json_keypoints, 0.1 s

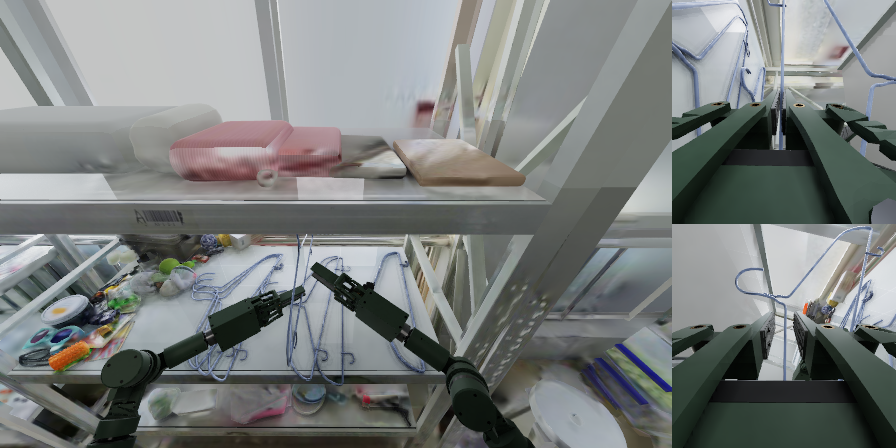R 499 39 223, 57 80 19, 31 0 -95, 23. L 526 100 118, 57 -82 -1, 1 0 100, 4. Base. Camera 107 0 622, 83 0 -55, 0 -100 0
{"right": {"points": [430.4, -56.5, 200.7, 492.2, 39.3, 243.7, 505.6, 39.4, 203.0]}, "left": {"points": [457.9, 199.0, 118.8, 526.4, 100.4, 129.7, 526.2, 100.5, 106.0]}, "base": [0.0, 0.0, 0.000]}

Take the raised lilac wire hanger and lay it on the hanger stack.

{"right": {"points": [431.3, -52.5, 199.9, 493.0, 43.3, 243.4, 506.7, 43.4, 201.8]}, "left": {"points": [457.7, 198.7, 118.6, 526.3, 100.2, 127.8, 526.1, 100.2, 107.8]}}
